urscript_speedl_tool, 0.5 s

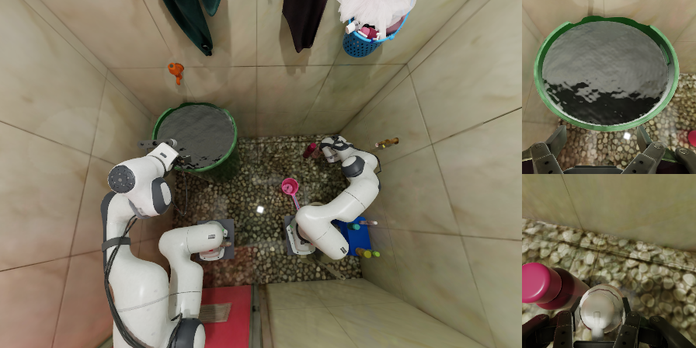R 552 1329 588, -13 89 44, 96 0 28, 51. L -359 732 262, -4 88 48, 100 0 8, 87. Camera 1544, 2 97 25, 100 -2 0

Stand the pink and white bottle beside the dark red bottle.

speedl(in_tool([0.002, 0.001, -0.001, 0.00, -0.01, 0.01]), a=5) # right
rq_move(43) # right
speedl(in_tool([0.000, 0.000, 0.000, 0.00, 0.00, 0.00]), a=5) # left
rq_move(1) # left
